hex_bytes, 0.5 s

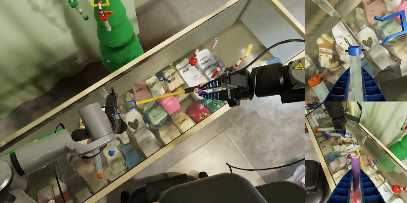R 169 695 215, -80 60 2, -3 -7 100, 15. L -159 896 136, 1 98 18, 100 1 -6, 22. Camera 910, 0 97 25, 100 0 0

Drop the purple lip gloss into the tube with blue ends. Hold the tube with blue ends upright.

D3965B9A6760C3C8C2FFF800800800800800800FFF
